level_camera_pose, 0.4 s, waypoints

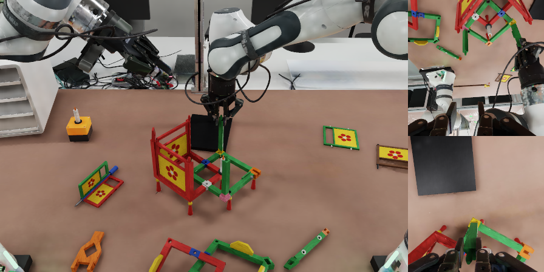R 59 622 933, 0 100 3, 97 1 -25, 16. L -90 367 757, 75 66 -4, 7 -2 100, 29. Camera 817, 0 59 81, 100 -1 0
R515656483500600503597501475016 L477592439575566496507498600029

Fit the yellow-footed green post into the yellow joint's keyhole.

R515656483498600502590503456000
